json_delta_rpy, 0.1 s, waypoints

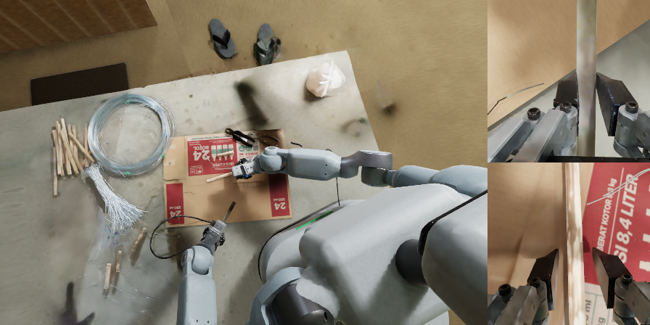R 373 187 21, 19 48 -86, 98 -14 14, 31. L 178 351 75, 19 -28 -94, -83 -55 0, 16. Camera 214 216 1262, 14 -7 -99, -46 -89 0

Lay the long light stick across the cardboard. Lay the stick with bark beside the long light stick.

{"right": {"position": {"x": -3.2, "y": -10.0, "z": 27.8}, "grip": 0.32}, "left": {"position": {"x": -0.3, "y": 0.0, "z": -0.3}, "rotation": {"roll": 0.0, "pitch": 0.0, "yaw": 0.1}, "grip": 0.00}}
